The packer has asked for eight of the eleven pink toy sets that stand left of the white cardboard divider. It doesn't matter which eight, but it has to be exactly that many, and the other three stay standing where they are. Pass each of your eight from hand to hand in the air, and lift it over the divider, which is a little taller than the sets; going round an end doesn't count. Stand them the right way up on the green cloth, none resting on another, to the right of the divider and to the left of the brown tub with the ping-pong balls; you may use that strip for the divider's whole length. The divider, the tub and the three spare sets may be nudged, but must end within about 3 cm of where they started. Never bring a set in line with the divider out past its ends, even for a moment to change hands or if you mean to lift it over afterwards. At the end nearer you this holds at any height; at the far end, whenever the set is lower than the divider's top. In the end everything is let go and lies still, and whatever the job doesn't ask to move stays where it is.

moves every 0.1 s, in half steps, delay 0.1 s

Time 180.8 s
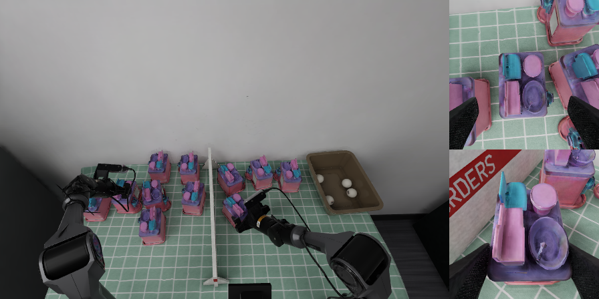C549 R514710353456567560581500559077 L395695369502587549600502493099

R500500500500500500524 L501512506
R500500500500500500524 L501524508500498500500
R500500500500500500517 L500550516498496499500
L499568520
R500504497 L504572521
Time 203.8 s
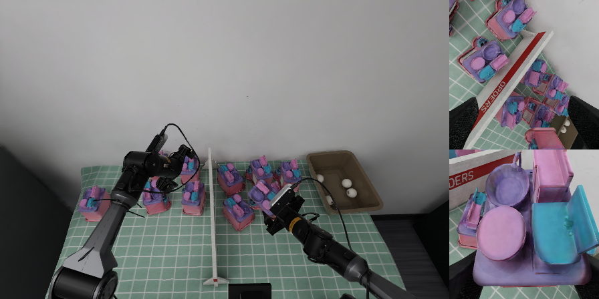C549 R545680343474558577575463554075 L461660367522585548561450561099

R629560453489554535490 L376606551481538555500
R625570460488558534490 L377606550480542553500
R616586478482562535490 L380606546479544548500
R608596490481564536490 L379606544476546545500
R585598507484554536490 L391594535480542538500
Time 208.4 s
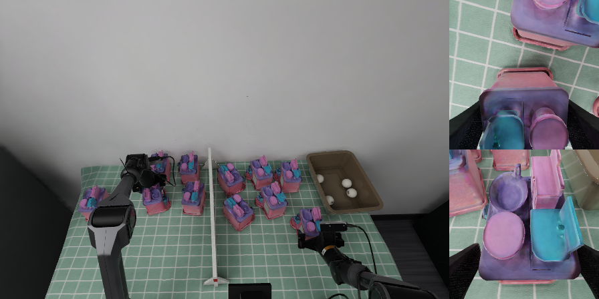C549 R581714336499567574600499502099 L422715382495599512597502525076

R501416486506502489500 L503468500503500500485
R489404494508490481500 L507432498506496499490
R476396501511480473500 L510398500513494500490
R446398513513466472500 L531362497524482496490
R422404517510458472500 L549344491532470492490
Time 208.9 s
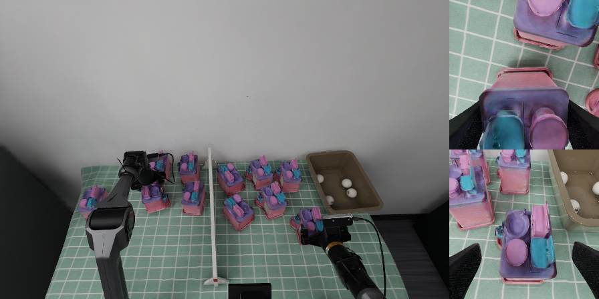C549 R578696336501562578599489507099 L422707381495599515596501528076

R395416521507450475500 L575352484534464484490
R380422521505450478500 L593368475532462477490
R368428519506450479500 L613398468527464470490
R364436518504452480500 L630416467525466466490
R364442515505456481500 L647430468523468459490
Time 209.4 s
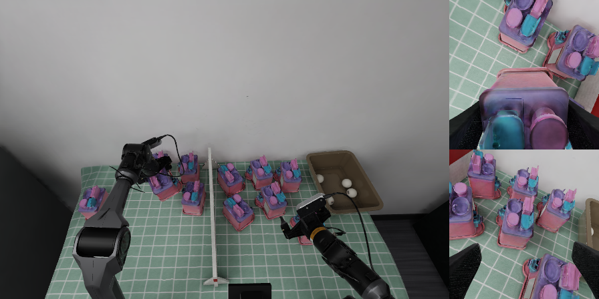C549 R551677340480559578585471544099 L440680377500594535584481550076

R361442513508458478500 L655436469521470455490
R359442512510464478500 L656442467519474451490
R359438509515468479500 L654448466518476450490
R362438509518474481500 L639458469515480456490
R363438507521476484500 L625466473513484462490
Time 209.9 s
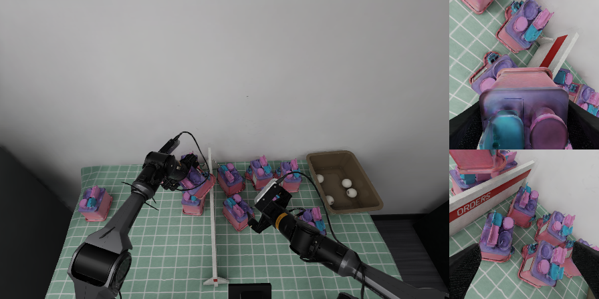C549 R521666343467558574564456563099 L470672370518587547565454560076

R378444504521484486500 L592472482511490470490
R394448504522488489500 L567476487508494478490
R425460503516494493500 L535476495509496486490
R449470502512496494500 L520476498506498492490
R476482501507500498500 L511478499507500495490
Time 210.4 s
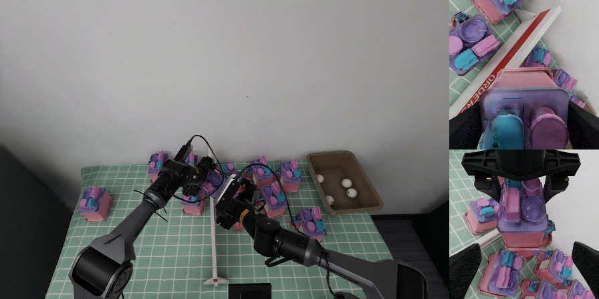C549 R500659344464552577554444563099 L482671367525583549556446563076

R492488501 L507478501507500495490
R500492500 L507478501507500495490
R502492501 L507478501507500495490
R502494501 L507482501505500497490
R500492500 L507488501
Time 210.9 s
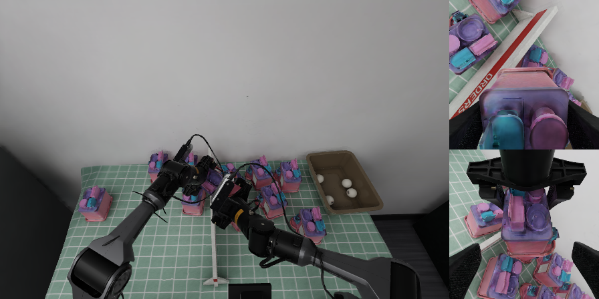C549 R498658344464551578553443562099 L483670367526582551555444562076

R500494500 L504494501
L500494503
L500494503
L500496503
hold
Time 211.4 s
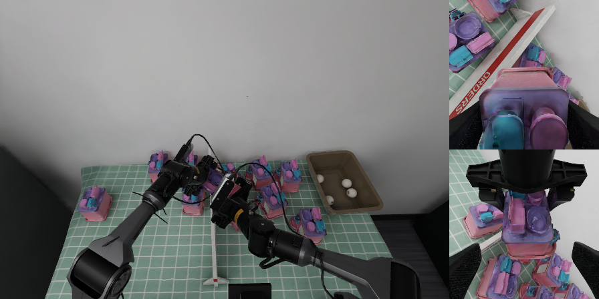C549 R498657344464551579554442562099 L484669367527581551554443562076

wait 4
R497504510
R492510519500498500500
R485522537502496501500
R476530552502494501500
R473532555502494501500
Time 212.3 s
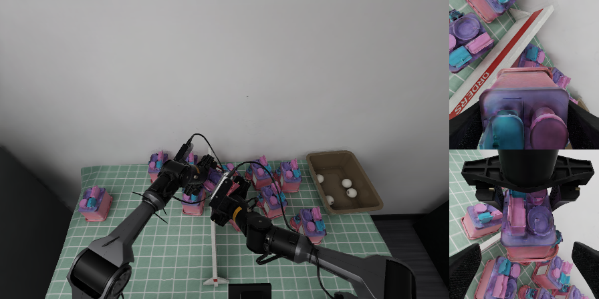C549 R496660349464551579553442561099 L484669367527581552554443561076

R473528553502494501500
R480520540502494504500
R483512530502494504500
R489506517
R494502508
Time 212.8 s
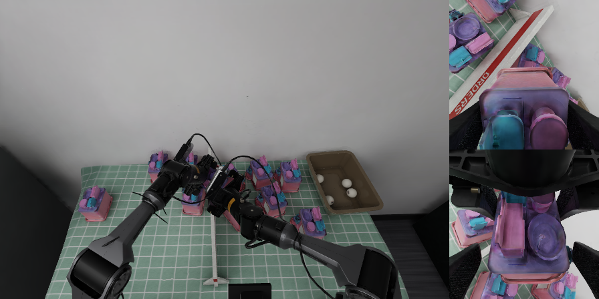C549 R493665357462550578552441562099 L484669367527581552554443561076

R495500503
R497498503
hold
hold
hold
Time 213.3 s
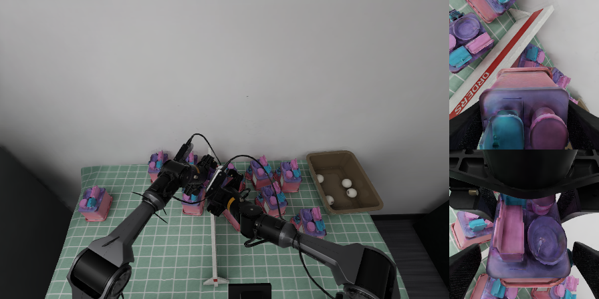C549 R492665357462549578552442562099 L484669367527581552554443561076

R497500500500500500461
R498500499500500500461
R500502500500500500475
R500500500500500500484
R500500500500500500484
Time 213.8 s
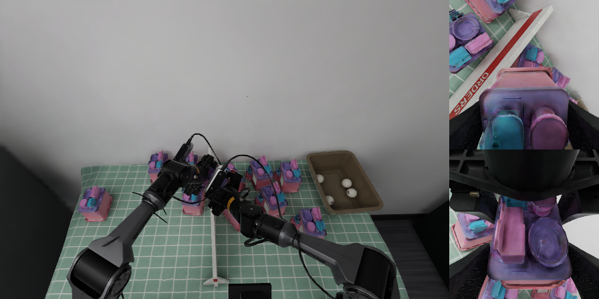C549 R492665357461549578552442563077 L484668368527581552554443561076

R500500500500500500484
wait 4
L498500499500500500525
L498500499500500500525
L498502499500500500517
hold
R501496498 L498504499
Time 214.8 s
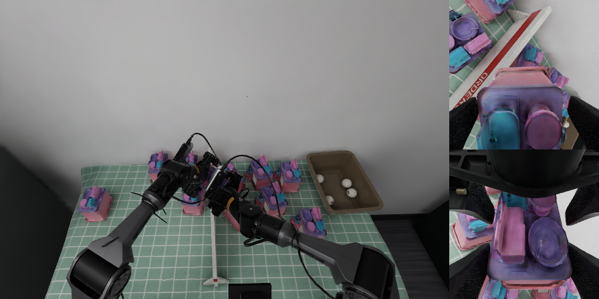C549 R492665357461550578551442563077 L484668368527581553554442561099

R501496498 L498504499
L498504499
R513498490 L493492489
R524498481 L488478480
R547502458497498500490 L479458465
R562502440494496501490 L471444450494500501500
R571518413486488504490 L466446462493500505500
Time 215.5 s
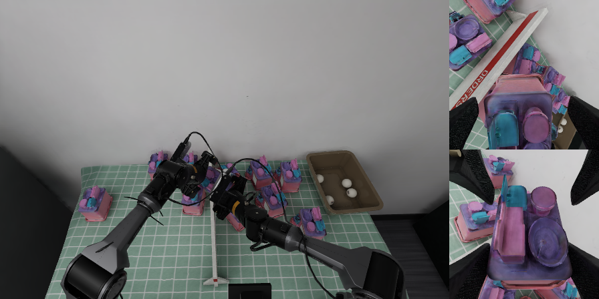C549 R497666353462551577552443563077 L482663365528580553554441560099

R573532394478482508490 L464452481497502507500
R561548387470476514490 L460484521497506516500
R551556387468476520490 L457512550497512523500
R535562394467482528490 L452550582495520535500
R525566399467488535490 L448584602490528544500
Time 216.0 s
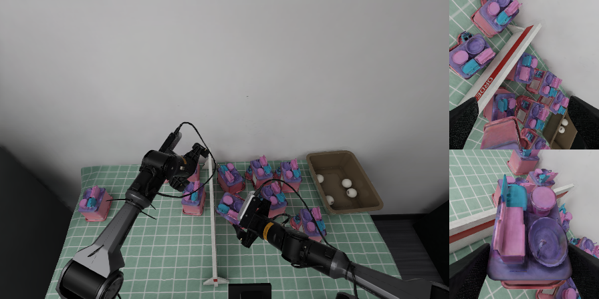C549 R513676330448561560547462580077 L474656369522582553562446557099

R519576417465498536490 L448610608488540550500
R516582430464508538490 L448620608489548555500
R512590448467514535490 L452626600490556559500
R509592461470520530490 L454628594491562562500
R502580478481518523490 L460618581490560556500
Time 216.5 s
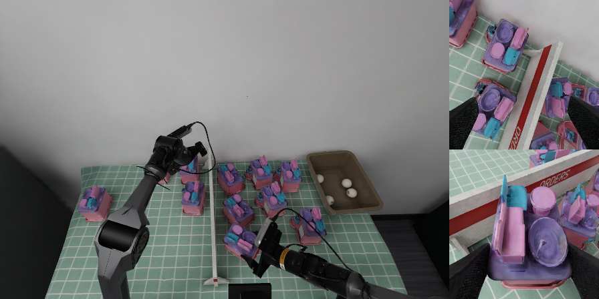C549 R518696315437563546555494583077 L465679391508589544591476533099

R499572494493514512490 L462606569492556551500
R497554503502510507490 L471580548492544538500
R496542505505504504490 L476558532493532528500
R496528505505502504490 L485534516496518515500
R497522503 L489518504497508507500
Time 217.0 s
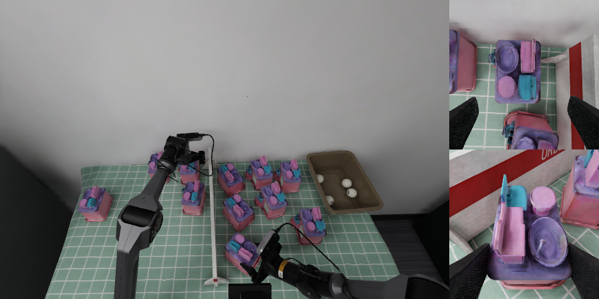C549 R519708314438562548562500579077 L460694401499592540600499504099

R497512500 L493512499496502505500
R497504500 L494512501
L496510499
L496512499
L495512496
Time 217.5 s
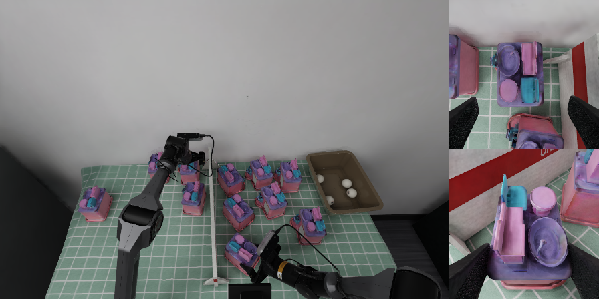C549 R519710314438561549562501578077 L460694402498591540600500504099

L497508497
L497504497
hold
hold
hold
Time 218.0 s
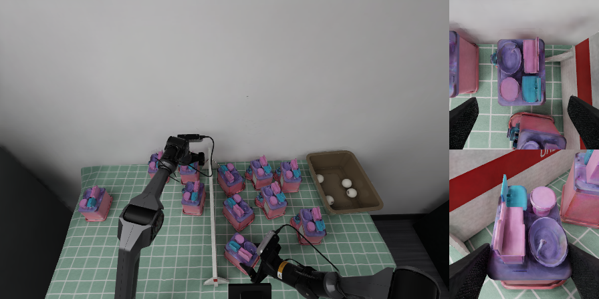C549 R518710314437560549562501578077 L459696401498592539600501504099

hold
R500500500500500500524 L499514502
R500502500500500500524 L499528502
R501502498498500499517 L498554506497500500500
R503504497 L500574513499498502500
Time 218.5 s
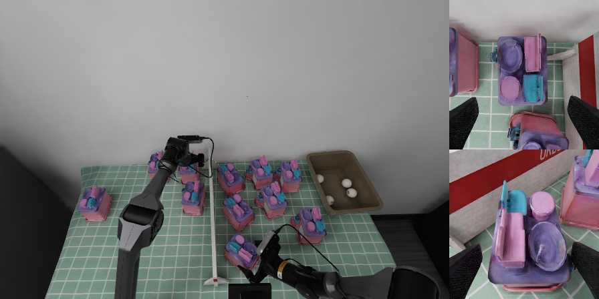C549 R518709314437559550562500578099 L459699401497593538600501504099

R503506497 L500580518
R503506497 L500578518
R501504498 L502560517
L503542515
L502522510
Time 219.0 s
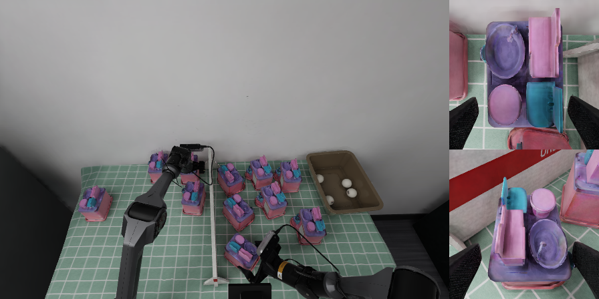C549 R519710314437561549562501579099 L458713403496593536600503504099

L502510507
L502504504
L502502504
L502502504
L502502504
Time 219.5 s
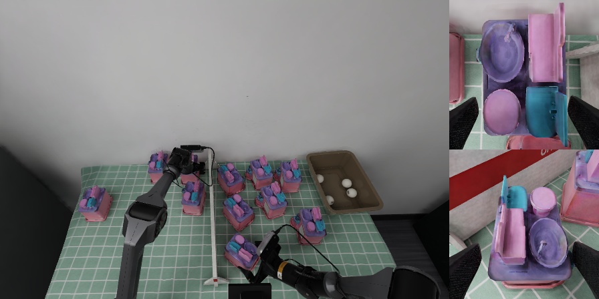C549 R519710314438561549562501579099 L458714403496593537600503504099

L502502504
hold
hold
hold
hold
R505490497 L500502500500500500461
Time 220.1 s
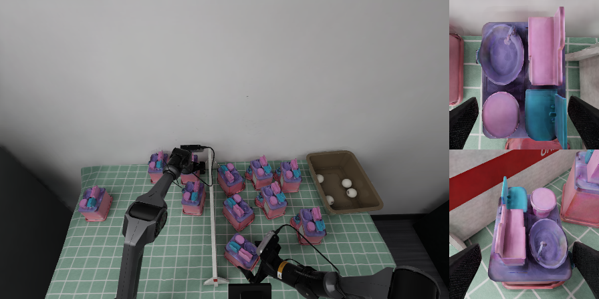C549 R518710314437561549562501579099 L459714404496593538600502505099

R509482492502500501500 L500500500500502500461
R522464482 L500500500500502500475
R534452474500498503500 L500500500500500500485
R537438476501496498500 L501484498500500500485
R535432479503492493500 L501468498500500500485
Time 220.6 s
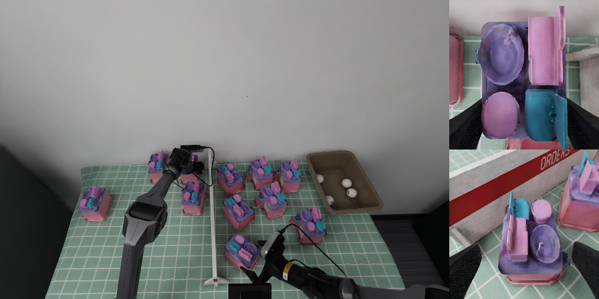C549 R521702311435558549561502579099 L459714404496593538600502505077

R512410507515484481500 L500432490501502498490
R492390532524474473500 L503398484503504497490
R474380551532464467500 L504356473509512495490
R462378557533456465500 L508322465519520492490
R452380559535450469500 L515320453525532495490
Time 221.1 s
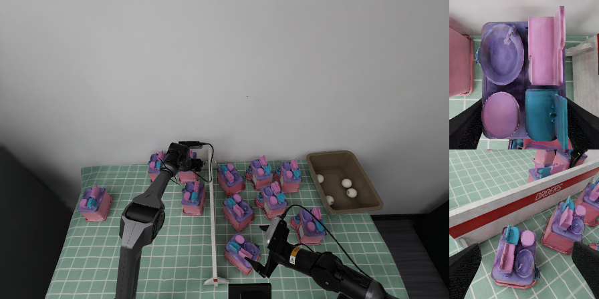C549 R520679316436560548547482586099 L458702401498593537600502502077

R451392563535448469500 L518334443527540499490
R455406556534448474500 L531374424522554508490
R458416548532452480500 L541402412520566516490
R469440534524462486500 L556426393521582525490
R478460524516472490500 L571440378522594530490
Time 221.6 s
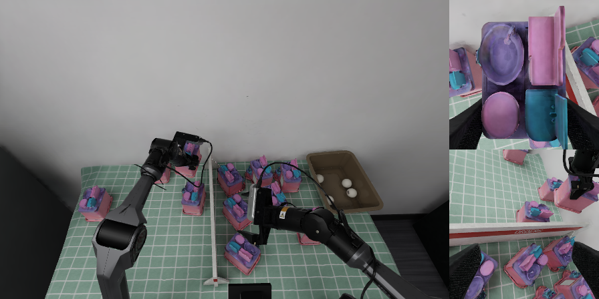C549 R511657329431560541511454588099 L461677387508588547595507469077

R488484511507484495500 L580452367524602530490
R493498505501492498500 L581458365527606530490
R496504502 L579464365534606528490
R497504500 L576468366537604527490
L568472378538594520490
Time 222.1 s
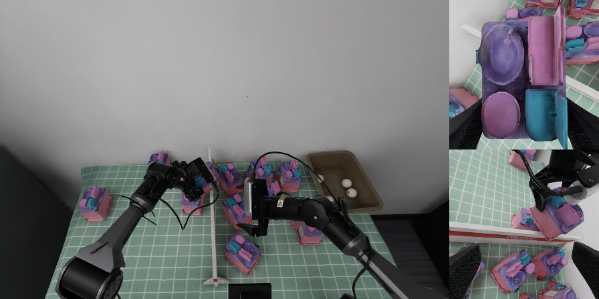C549 R509654331430560538501448585099 L475672356525585546540534415077

L560474391536584516490
L546476421529562508490
L537478445522544505490
L524478471514524499490
L517480485509512495490
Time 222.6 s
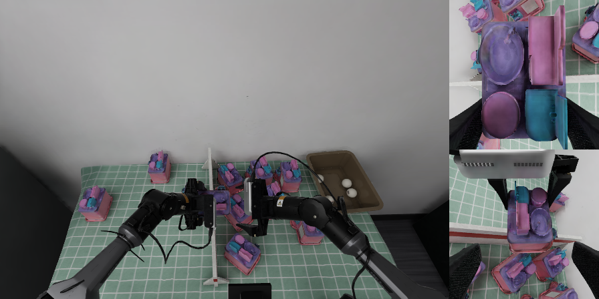C549 R509654331429560537501449586099 L482671341536582545499548412077

L512480494507506495490
L511480496505502494490
L511480496505502494490
L511480496505502494490
L510482498504502495490
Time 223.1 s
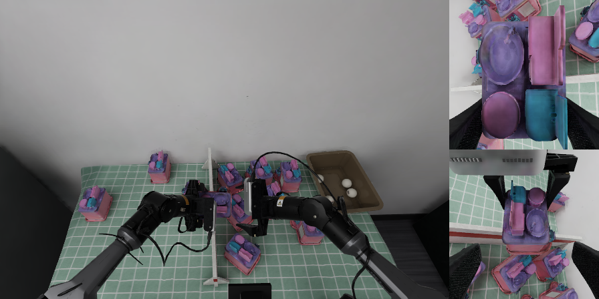C549 R509654331429560537501449586099 L483670340538580545497550414077

L507488498
L504492501
L503492503
L502494501
hold
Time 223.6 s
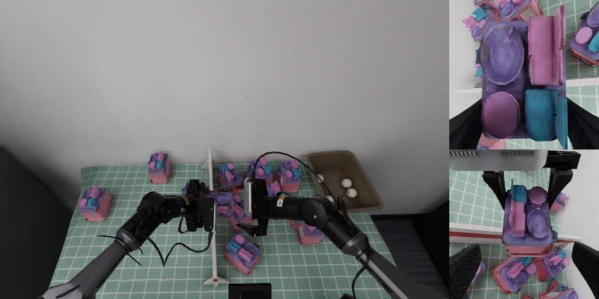C549 R509654331429560537501449586099 L484669340539580546497551414077

hold
hold
R492508506
R484514510499500502500
R470528522499500504500
R456536531499500507500
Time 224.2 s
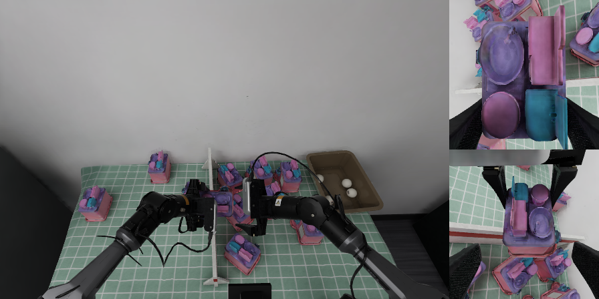C549 R507656332429561536501450587099 L484668340540580546497551414077

R452540533499500507500
R455540530501500506500
R467530522
R476522517
R487512510
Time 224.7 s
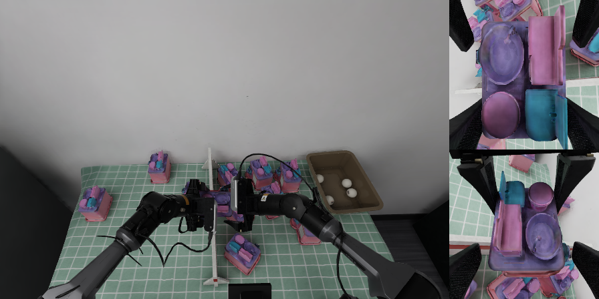C549 R499664338427559535502451587099 L484668340540580546497551414077

R492504504
R496502502
hold
hold
R497500500502502501461
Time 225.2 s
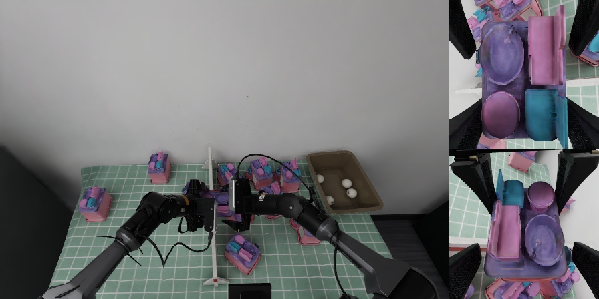C549 R498664339427559535502451587099 L484668340540580546497551414077

R498500499500502503461
R500500500500500503475
R500498503502502501484
R502498501500500500484
R502498501500500500484
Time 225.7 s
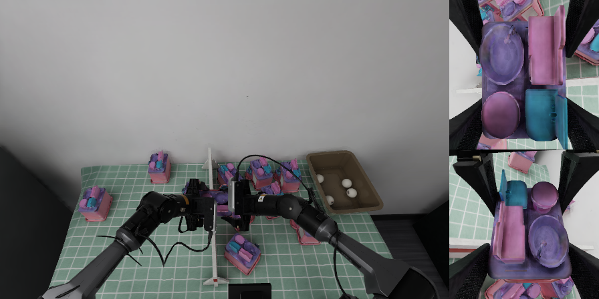C549 R498665339427558535502451587077 L484668340539579547497552415077

hold
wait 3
L501502498498500499525
L501500498498500499525
L501500498500500500517
L497504500
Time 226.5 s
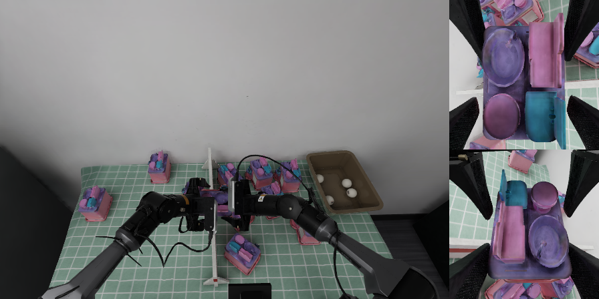C549 R498665339427558535502451587077 L485667340541579546498552414099

L496506502
L495506503
L495506503
R514498499 L492492494
R530498498 L490480487
R563506492494508501490 L486454470
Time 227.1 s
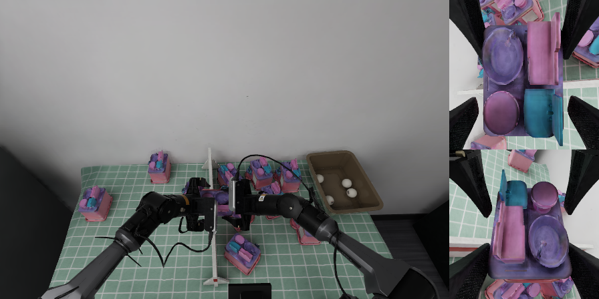C549 R500665339427559535502451587077 L484666339540579547497552415099

R588508484490514502490 L483434455
R606520471481536505490 L474436459496498502500
R613534463471554507490 L465450467496494502500
R611546459466568513490 L436474489496484505500
R611552464467576515490 L408490508498472506500
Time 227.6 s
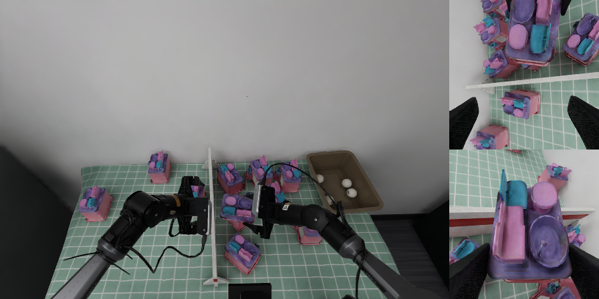C549 R518670334435563542521463590077 L480655333540579547499552415099

R605560472472578519490 L395500521499466504500
R600566478476576519490 L396508523499466504500
R592576482478574524490 L418514516498474506500
R587582485481572526490 L440514510496482505500
R576590489485566524490 L467512502496492505500
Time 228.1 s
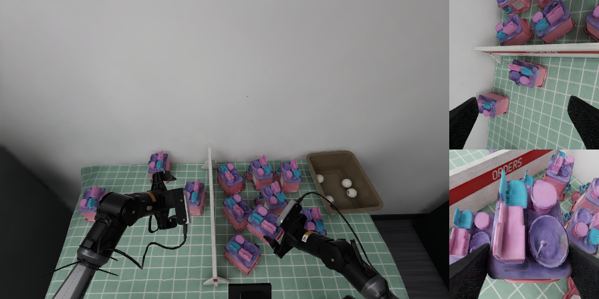C549 R541687326456569557572489569077 L461654338526579556517553417099

R564592491490560525490 L483512499
R541580497498540519490 L491510495
R520568504504524511490 L493510497
R504546511509512505490 L494510495
R500538510507506503490 L494508495
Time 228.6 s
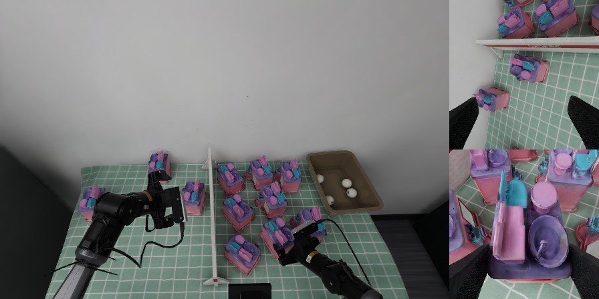C549 R550704324466570563589501546077 L459654338525579556518553417099

R498524509506504502490 L495508496
R498516506505504504490 L497504497
R497508503
R497502503506498499490
hold
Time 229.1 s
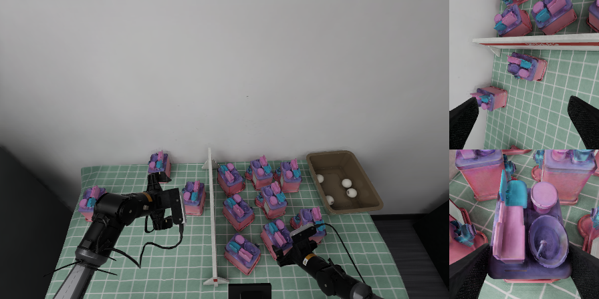C549 R550710325468569565591502542077 L459655337524580555517552417099

hold
hold
hold
R497498500503498500524
R498500499503498500524
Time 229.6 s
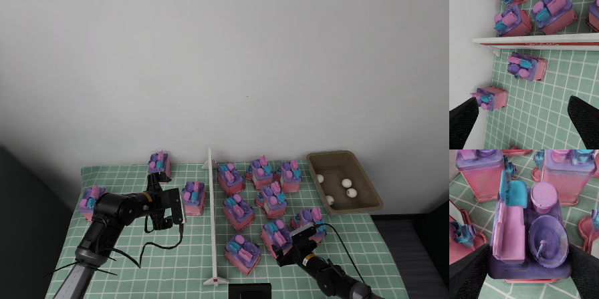C549 R550710325468568566590501543083 L459655337524580555517552417099

R500500500501498498517
R501504496
R502506494
R501506496
R501506496
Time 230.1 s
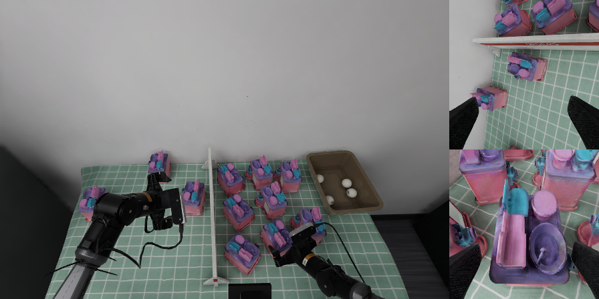C549 R549709325467567567590499544099 L459655337524580555517552417099

R503498493
R506490489497500503500
R510474482
R513462477
R517444470500500503500
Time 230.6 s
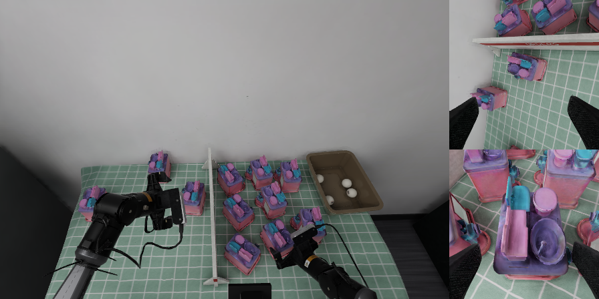C549 R550707323466567566589501545099 L459655337524580555517552417099

R518430468
R517422470507500503500
R517420473510500503500
R514434480512500504500
R510448488510502503500
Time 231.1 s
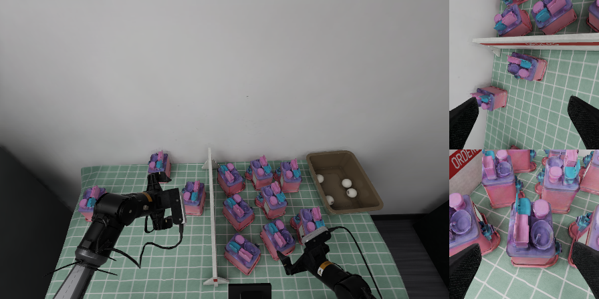C549 R553693316463563568589501546099 L459655337524580555517552417099

R507466495509502502500
R503478500
R500484503
R500486503
R500486503
